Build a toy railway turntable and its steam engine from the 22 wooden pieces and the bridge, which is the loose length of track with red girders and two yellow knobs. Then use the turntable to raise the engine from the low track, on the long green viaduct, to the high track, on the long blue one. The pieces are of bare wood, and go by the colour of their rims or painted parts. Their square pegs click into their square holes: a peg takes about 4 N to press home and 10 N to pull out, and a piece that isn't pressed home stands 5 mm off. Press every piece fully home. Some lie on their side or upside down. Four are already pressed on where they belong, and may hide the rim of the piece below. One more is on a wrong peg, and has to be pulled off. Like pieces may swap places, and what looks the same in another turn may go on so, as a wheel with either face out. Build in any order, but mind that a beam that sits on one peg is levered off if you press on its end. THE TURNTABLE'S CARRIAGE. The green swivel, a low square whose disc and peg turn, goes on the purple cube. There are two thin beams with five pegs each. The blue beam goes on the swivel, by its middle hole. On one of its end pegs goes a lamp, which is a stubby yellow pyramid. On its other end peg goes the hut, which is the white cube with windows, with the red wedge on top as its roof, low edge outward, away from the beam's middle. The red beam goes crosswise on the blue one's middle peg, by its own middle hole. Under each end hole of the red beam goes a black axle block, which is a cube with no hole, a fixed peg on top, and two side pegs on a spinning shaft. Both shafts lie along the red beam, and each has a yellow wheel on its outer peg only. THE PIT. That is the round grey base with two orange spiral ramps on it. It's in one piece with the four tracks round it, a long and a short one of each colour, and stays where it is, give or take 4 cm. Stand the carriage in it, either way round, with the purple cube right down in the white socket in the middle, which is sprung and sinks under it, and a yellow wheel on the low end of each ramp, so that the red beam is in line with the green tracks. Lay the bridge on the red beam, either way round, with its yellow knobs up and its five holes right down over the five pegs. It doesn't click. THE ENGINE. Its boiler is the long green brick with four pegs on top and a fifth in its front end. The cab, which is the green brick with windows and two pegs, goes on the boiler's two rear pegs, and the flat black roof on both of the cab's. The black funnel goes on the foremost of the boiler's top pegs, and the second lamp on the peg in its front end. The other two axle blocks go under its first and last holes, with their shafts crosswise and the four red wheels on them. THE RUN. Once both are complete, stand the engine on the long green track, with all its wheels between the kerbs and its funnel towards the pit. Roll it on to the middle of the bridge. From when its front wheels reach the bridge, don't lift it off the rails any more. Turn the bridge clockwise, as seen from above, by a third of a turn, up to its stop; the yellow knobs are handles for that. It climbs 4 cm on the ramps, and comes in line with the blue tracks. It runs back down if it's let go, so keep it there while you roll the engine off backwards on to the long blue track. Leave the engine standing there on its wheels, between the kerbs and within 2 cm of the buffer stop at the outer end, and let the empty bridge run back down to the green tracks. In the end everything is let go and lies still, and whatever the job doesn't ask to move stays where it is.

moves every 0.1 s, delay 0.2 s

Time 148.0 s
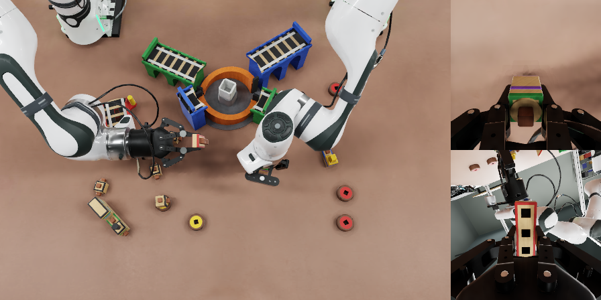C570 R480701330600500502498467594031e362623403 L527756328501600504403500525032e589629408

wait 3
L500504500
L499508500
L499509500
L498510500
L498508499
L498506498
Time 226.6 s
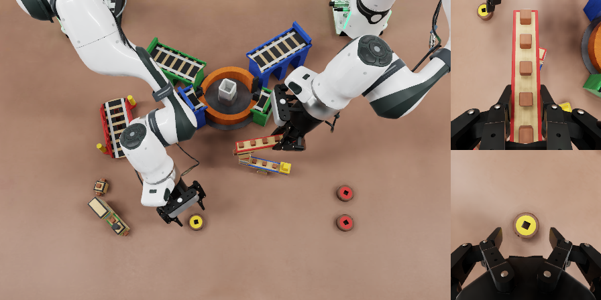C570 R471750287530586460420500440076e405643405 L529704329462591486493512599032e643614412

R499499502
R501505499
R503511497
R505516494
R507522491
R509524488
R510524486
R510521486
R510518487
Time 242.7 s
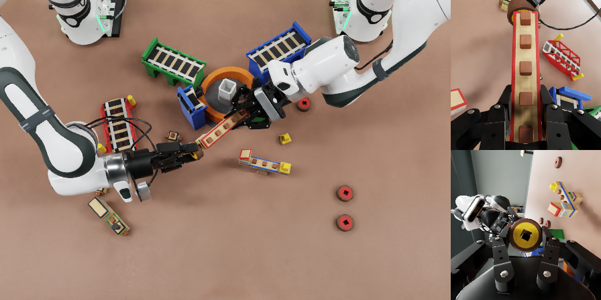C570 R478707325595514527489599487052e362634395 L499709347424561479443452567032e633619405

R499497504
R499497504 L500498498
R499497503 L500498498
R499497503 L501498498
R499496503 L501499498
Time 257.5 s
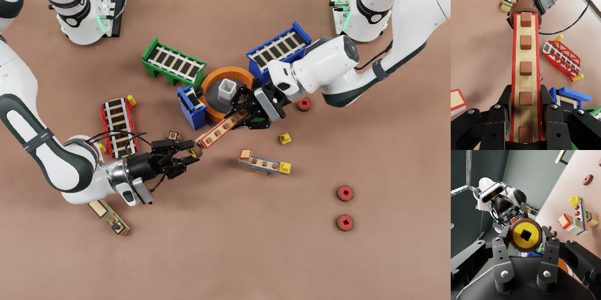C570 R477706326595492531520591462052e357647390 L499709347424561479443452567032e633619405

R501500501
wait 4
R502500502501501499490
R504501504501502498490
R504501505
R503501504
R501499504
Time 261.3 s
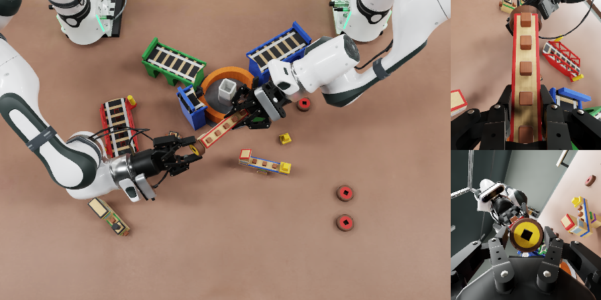C570 R479706328595490529521591463066e357646390 L499708346424561478443453567032e633619405

R481506490 L499502502
R474506489 L499502502
R470504488 L499502502
R470503489 L505496499500497497490
R472502490 L511490496499494495490
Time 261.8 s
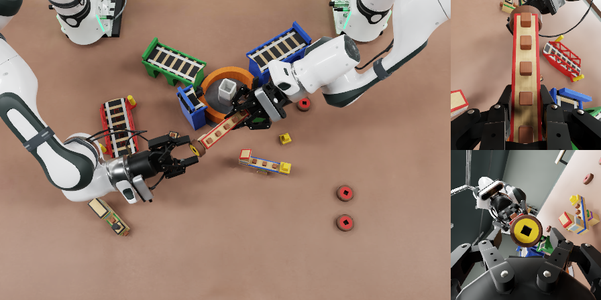C570 R476707327595492530519591462078e357646390 L499708346424561478443453567032e633618406

R480501493 L520472492497489489490
R488501496 L527455490496485484490
R494501498 L535441489494480478490
R497501499 L542434488492476474490
R498501499 L547447487490473472490
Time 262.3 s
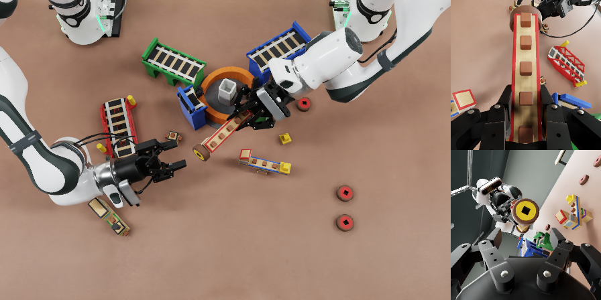C570 R469707325595492530519591462078e354646391 L501703343429565473436454561032e629612413

R498501499 L549460486489472472490
R498500498 L545479484489475476490
R499500499 L538490483489478481490
L532516482491482485490
L529539481494485488490
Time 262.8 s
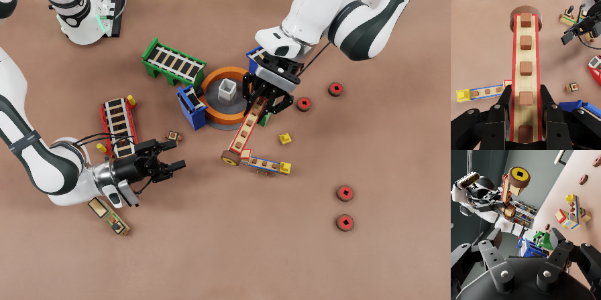C570 R468708325595493530519591462078e354646391 L514689340463579451410483540032e615595443

L523567481497490492490
L517587482499495496490
L510601484
L505608486
L500596488503502500490
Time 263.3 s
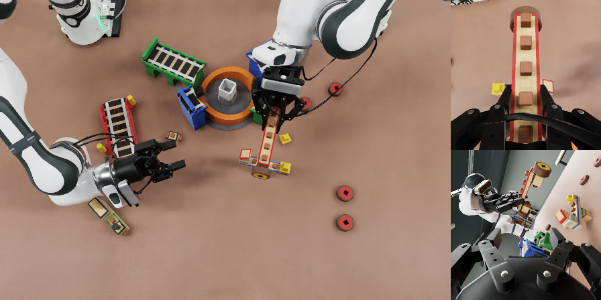C570 R468708325595491530520591463078e353647390 L527704336485578439403500523032e614597438

L495580489
L492557490
L491539491498503501490
L492524492497503501490
L494516494497502500490
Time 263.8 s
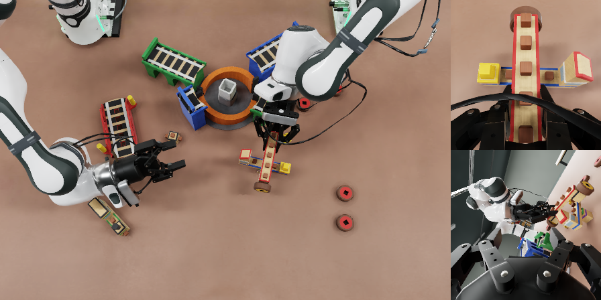C570 R468708325595491530520591463078e353647390 L529736335485580442403499523032e613609417

L495509495497502500490
L496506496498502499490
L496504497498502500490
L497504498498502499490
L498505498
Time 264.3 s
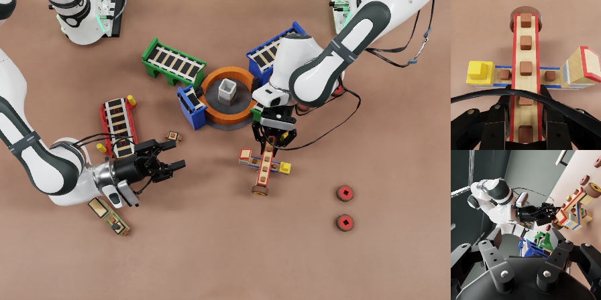C570 R468707325595491530520590463078e353647390 L528740333485580442403498523032e612612413

L498505498
L497505499
L497504499
L498503499
hold
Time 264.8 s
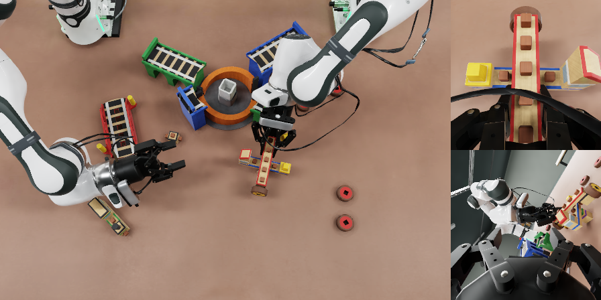C570 R468707325595491530520590462078e353647390 L528741333485579441403499524032e611613413

hold
hold
hold
hold
hold
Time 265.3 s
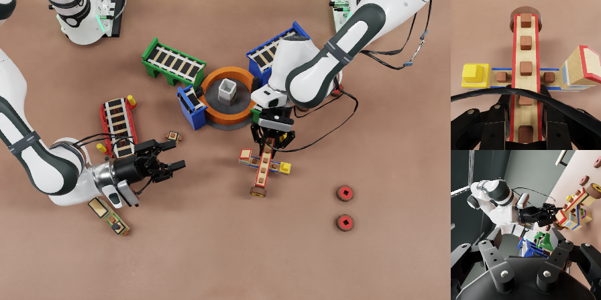C570 R468708324595491530520590462078e353647390 L527742333485579440403499524032e610613412

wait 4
L501502501
L500505501499500501490
L501505501
L501505501
L501505501
L501504501
L501503500
L501503500
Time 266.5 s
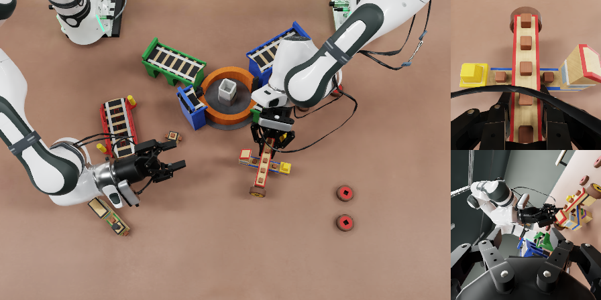C570 R468708325595491530520590462078e353647390 L527743333484578440403499525032e610614412

L501503500
L501502500
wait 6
L500500500
hold
hold
L500501500
hold
hold
hold
L500502500
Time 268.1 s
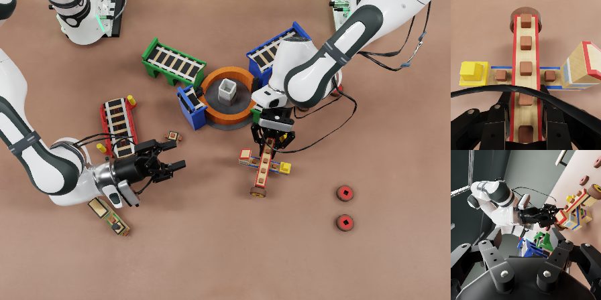C570 R468708324595491530520590462078e353647390 L528743333484578440403499524032e610614411

hold
L500502500
hold
hold
L499501500
hold
L499502500
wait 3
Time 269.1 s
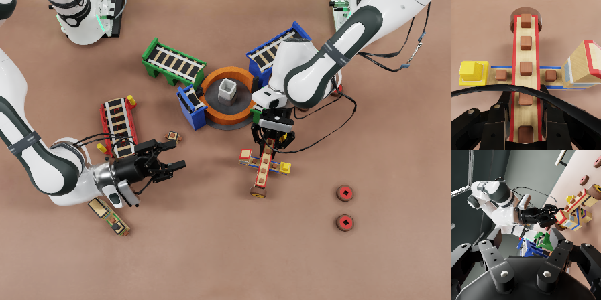C570 R468708324595491530520590462078e353647390 L528744333484578440403499524032e610614411

L500501500
hold
hold
hold
hold
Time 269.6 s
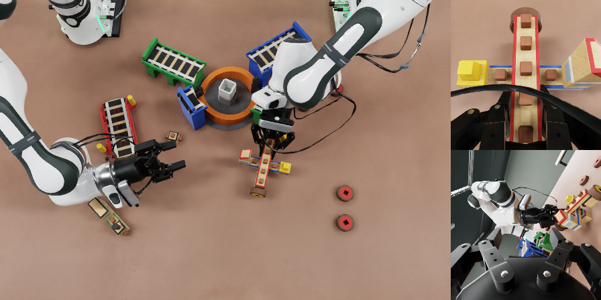C570 R468708324595491530520590462078e353647390 L528745333484578440403499524032e610615410

hold
L500502500503500499490
L500504500505501498490
L500505500505501498490
L500505501505501498490
L500505501504501499490
L500505502504501499490
L501506503504501499490
L501507503504501499490
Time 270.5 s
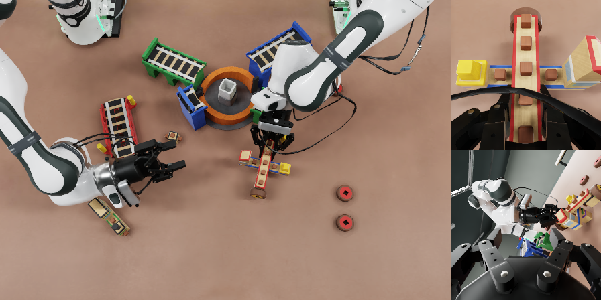C570 R468708324595491530520590462078e353647390 L528745332485579441403499524032e610615410

L501507504504501499490
L501508504504501499490
L501508504504501499490
L501508504504501499490
L501508504504501499490
L501508504504501499490
L501507503501501499490
L501504502499501500490
L500503502
hold
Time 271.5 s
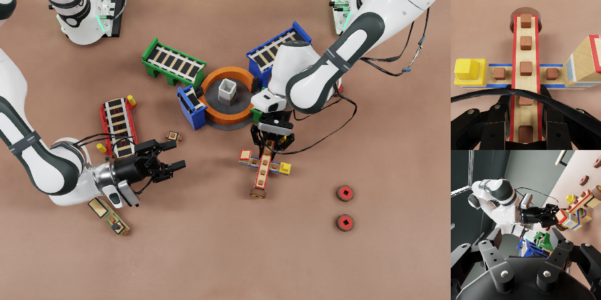C570 R468708324595491530520590462078e353647390 L528746333485580443403499524032e610616410

hold
hold
L500490500
L501480501
L494465500500496501490
L488450500501492501490
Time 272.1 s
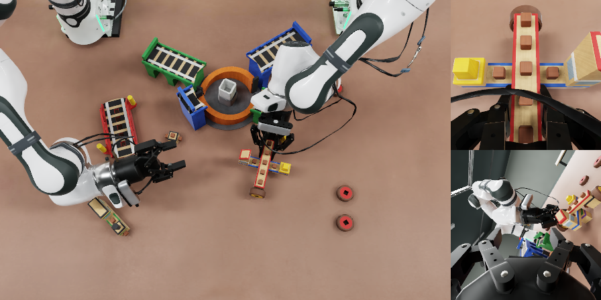C570 R468708324595491530520590462078e353647390 L528746333484580442403499525032e610616410

L469435503502485500490
L453425505502479499490
L440424516501474498490
L432429526501472498490
L433437537502470498490
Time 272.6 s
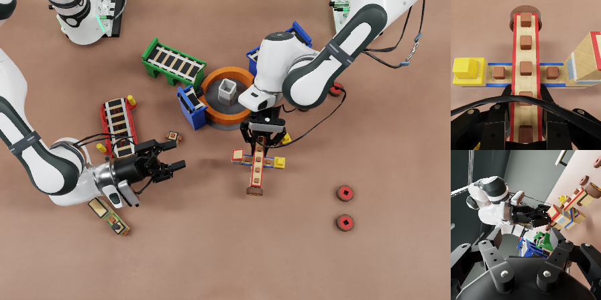C570 R468708324595491530520590462078e353647390 L519735333493584446400496508032e607614413

L437444543502468500490
L444454550502465500490
L450462555503464501490
L460470563502463500490
L469475568501462500490
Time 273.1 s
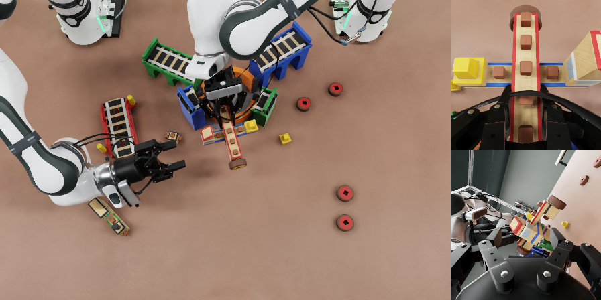C570 R468708324595491530520590462078e353647390 L495715350516584449405499470032e590615421

L482480573499462498490
L492483578498463498490
L504491577497464497490
L514498575496466497490
L518508556496471497490
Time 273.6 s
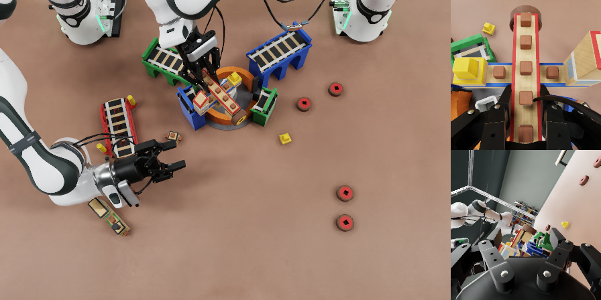C570 R468708324595491530520590462078e353647390 L487710378539583460428500430032e573623428

L519516538496477497490
L514518519498485498490
L510518508500491499490
L507511504501494499490
L504505504501496500490e499497506
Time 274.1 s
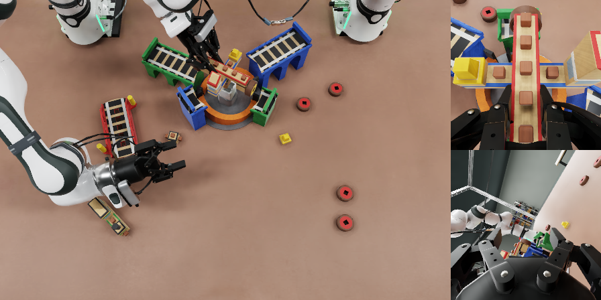C570 R468708324595491530520590462078e353647390 L491719395553579469451498413032e566628432

L502496505501497501490e500494508
L500490505
L500484506
L500482506
L501482505
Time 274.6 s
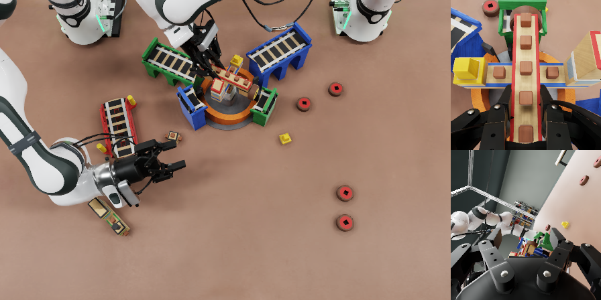C570 R468708324595491530520590462078e353647390 L492726395555579471454499411032e564630432

L501482505
L502483503
L503487502
L504492502
L505497501
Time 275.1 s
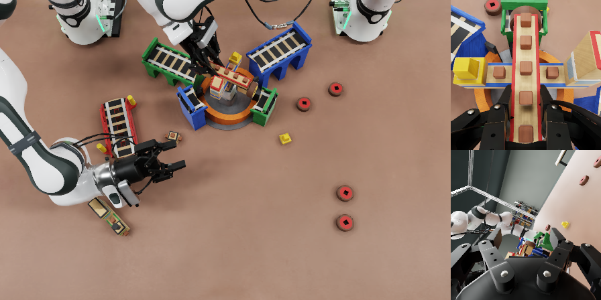C570 R468708324595491530520590462078e353647390 L491723396553580472455499411032e565629433

L505502501
L504504500
L503503500
L501501499
hold
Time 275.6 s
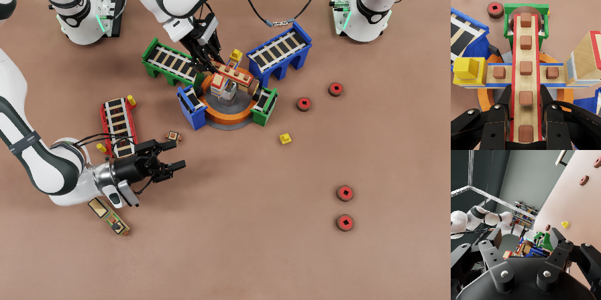C570 R468708324595491530520590462078e353647390 L492721397554579472455499411032e565628434

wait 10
L499504499500500499490
L499507499500500497490
L499507499
L499508499
L497507500
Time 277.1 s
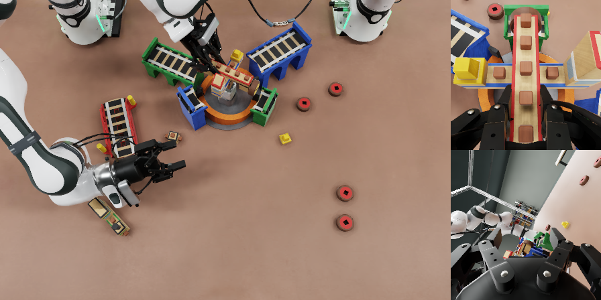C570 R468708324595491530520590462078e353647390 L493721396554579472455500411032e565628434

L497507500e492507507
L496506500e492506508
L496506501
L495505503
L496505504
